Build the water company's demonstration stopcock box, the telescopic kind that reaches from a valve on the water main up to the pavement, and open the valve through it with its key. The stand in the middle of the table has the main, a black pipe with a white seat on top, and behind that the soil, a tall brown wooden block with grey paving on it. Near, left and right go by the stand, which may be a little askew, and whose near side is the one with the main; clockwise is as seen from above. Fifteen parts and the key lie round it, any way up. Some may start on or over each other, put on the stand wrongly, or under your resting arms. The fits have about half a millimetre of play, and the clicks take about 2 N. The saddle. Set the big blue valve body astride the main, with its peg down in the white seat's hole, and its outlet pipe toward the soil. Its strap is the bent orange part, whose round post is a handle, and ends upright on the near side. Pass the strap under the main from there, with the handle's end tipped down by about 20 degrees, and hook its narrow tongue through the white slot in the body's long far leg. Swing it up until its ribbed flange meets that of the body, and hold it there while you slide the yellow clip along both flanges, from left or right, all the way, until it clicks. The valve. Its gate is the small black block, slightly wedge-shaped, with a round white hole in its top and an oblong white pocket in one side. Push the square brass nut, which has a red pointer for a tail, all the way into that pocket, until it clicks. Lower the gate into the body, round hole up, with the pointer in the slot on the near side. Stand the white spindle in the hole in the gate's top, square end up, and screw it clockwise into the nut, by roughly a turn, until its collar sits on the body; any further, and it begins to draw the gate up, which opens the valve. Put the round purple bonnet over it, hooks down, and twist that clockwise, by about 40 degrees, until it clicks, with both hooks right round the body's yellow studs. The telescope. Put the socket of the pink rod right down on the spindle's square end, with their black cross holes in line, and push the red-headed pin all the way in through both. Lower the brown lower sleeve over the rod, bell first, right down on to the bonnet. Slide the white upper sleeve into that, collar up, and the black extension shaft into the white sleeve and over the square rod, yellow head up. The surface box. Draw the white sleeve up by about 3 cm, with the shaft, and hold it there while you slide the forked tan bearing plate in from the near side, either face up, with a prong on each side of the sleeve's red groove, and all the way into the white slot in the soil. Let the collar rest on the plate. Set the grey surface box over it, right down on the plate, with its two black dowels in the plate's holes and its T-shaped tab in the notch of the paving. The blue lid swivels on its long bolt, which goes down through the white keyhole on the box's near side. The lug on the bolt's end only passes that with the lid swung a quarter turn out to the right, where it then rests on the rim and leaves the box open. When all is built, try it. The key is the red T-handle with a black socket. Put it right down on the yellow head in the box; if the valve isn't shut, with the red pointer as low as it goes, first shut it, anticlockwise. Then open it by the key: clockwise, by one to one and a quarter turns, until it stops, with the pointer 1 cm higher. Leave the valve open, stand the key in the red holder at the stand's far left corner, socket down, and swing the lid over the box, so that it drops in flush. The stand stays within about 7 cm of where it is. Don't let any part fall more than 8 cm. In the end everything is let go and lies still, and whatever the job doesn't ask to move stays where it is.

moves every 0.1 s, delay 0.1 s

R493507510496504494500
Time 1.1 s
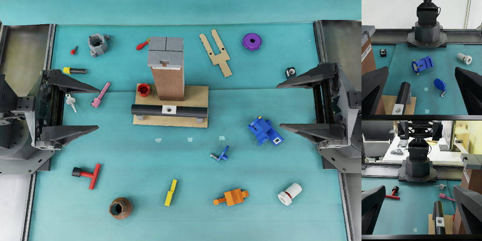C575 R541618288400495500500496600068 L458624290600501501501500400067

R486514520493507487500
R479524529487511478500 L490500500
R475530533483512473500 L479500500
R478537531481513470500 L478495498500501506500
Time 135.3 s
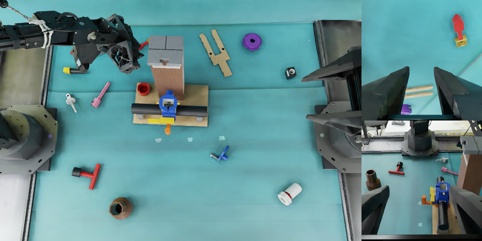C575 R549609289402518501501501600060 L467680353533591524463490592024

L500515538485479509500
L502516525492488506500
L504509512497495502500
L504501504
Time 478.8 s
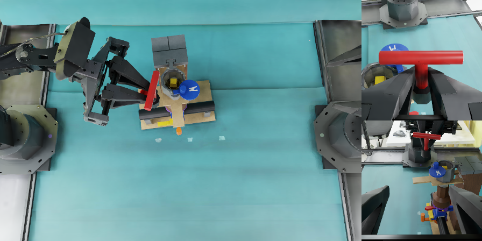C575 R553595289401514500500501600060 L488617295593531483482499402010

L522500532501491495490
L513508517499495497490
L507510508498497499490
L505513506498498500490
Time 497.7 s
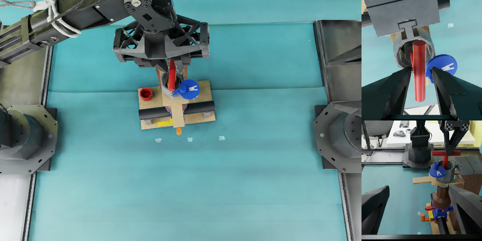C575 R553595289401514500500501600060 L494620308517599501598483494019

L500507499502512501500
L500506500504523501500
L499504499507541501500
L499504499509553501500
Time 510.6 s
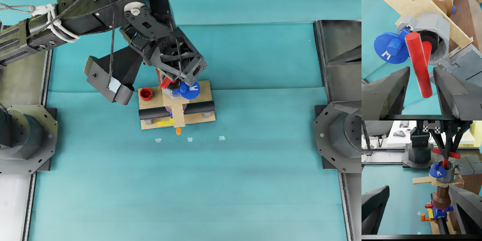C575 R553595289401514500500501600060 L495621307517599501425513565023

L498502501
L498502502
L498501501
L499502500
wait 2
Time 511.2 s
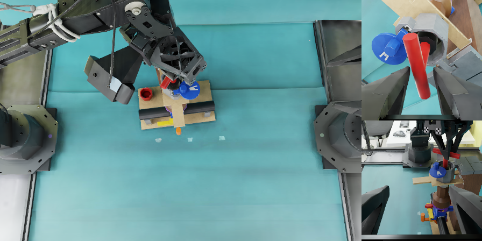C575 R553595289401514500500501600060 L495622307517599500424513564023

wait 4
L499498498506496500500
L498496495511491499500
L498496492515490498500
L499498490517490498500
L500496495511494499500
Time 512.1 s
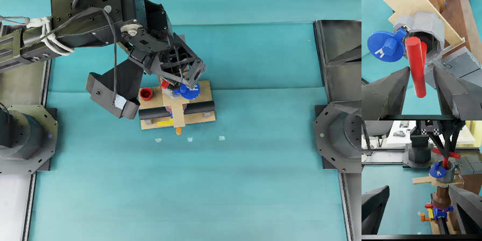C575 R553595289401514500500501600060 L494621307516598514417505556023

L501494499506498499500
L501498503502499500500
L502503504
L503502504
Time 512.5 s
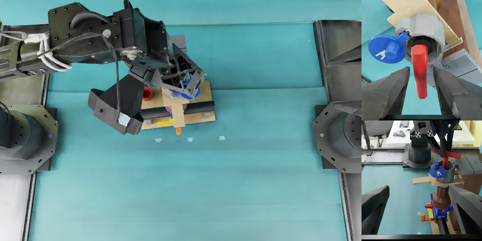C575 R553595289401514500500501600060 L493621305515596521415502553023

L502502504
L501501502
L501501502
hold
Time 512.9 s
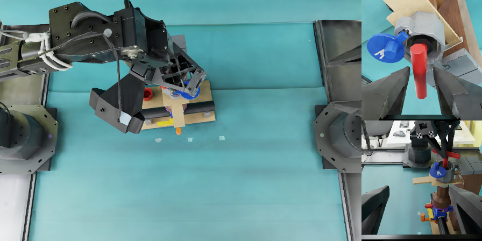C575 R553595289401514500500501600060 L493622306516596522415502553023

hold
L501501502
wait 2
L500500500500500501477
L500501500500500501477
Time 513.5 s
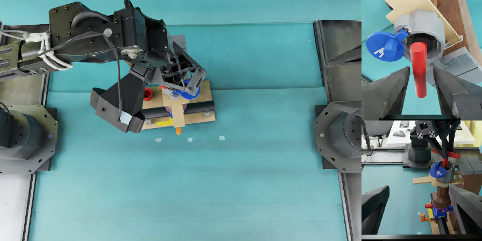C575 R553595289401514500500501600060 L494622306516596522415502553017

L501501499500500501489
L501500500500500501489
L501501500500500501489
hold
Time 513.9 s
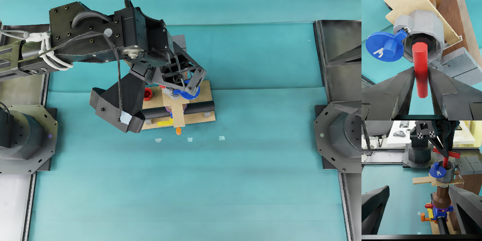C575 R553595289401514500500501600060 L493622306515596522415501553011

hold
hold
hold
hold
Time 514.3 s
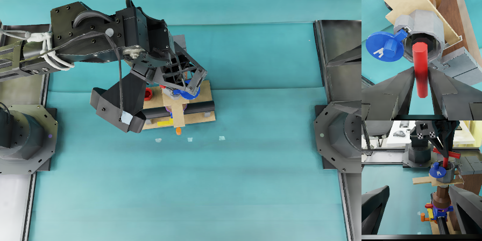C575 R553595289401514500500501600060 L494622306515596522415501552011

hold
L501498500
L501495499500501499490
L500492499
L500490499
L500491499
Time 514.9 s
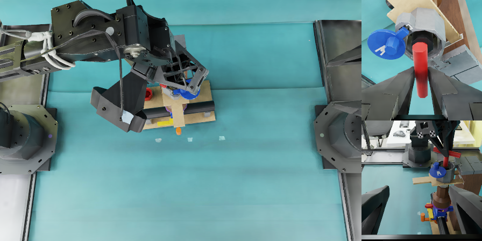C575 R553595289401514500500501600060 L494620306515596522415501552011

L500492500
L499491501
L500491499
L499490500
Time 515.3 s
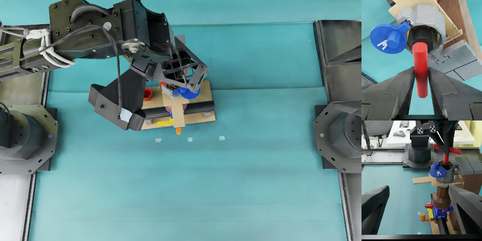C575 R553595289401514500500501600060 L494618306515596522415501553011

L499490500
L499490500
L499490500
L500490500
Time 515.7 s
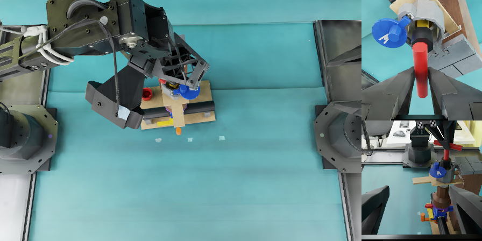C575 R553595289401514500500501600060 L494615306515596522415501553011

L499489500
L500491500
L499495500
L499500500
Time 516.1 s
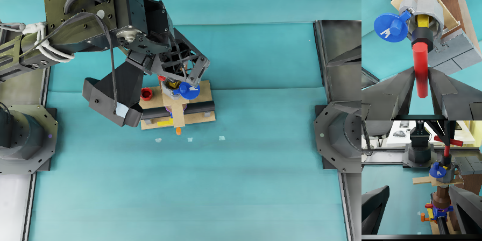C575 R553595289401514500500501600060 L494613306515596522415501553011

hold
hold
L498500499
L497500499
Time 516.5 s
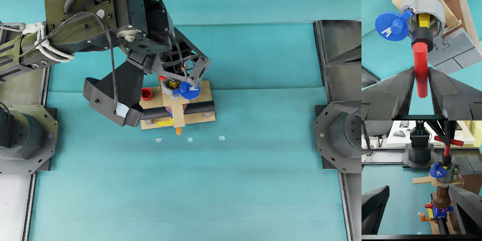C575 R553595289401514500500501600060 L494613306516596522415502553011

L498499499
L498498499
L499496499
L498496499
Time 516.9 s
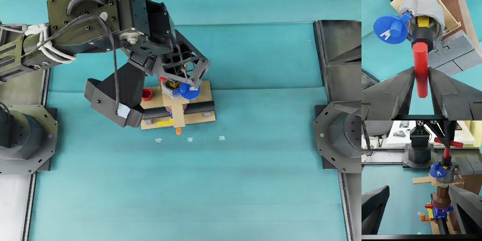C575 R553595289401514500500501600060 L494614306515596522415501553011

L499497499
L499498500
hold
hold
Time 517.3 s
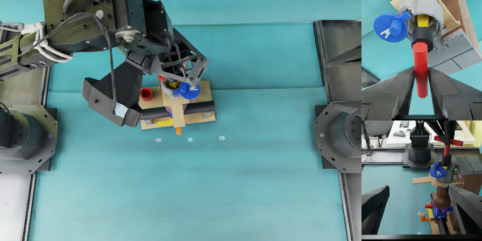C575 R553595289401514500500501600060 L494613306515596522415502553011

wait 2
L499492500
L500485500
L492485501500501501490
L484492502500502502490
L472507504500505501490
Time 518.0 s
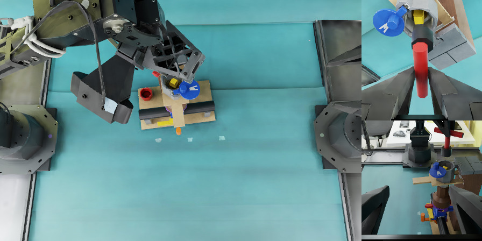C575 R553595289401514500500501600060 L491608306515596522416501554011

L460519507500506500490
L455536512500508500490
L455549514500510501490
L461562517500511501490
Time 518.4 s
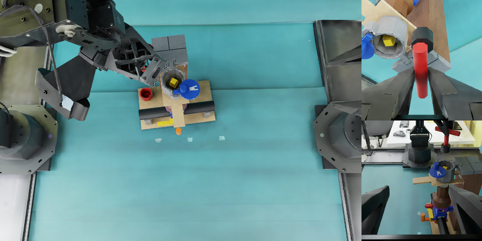C575 R553595289401514500500501600060 L477615308517596521422501562011

L468569518500511501490
L481576520499511502490
L491579521499511502490
L502579521499510502490
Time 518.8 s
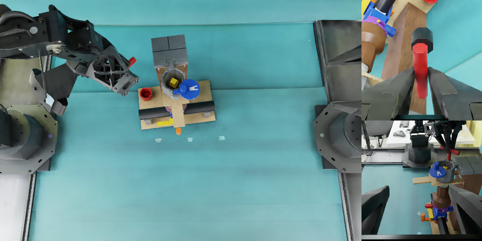C575 R553595289401514500500501600060 L466637314520596518433500574011

L509577520499509501490
L512570517499506502490
L514561514499504503490
L509546508499502503490
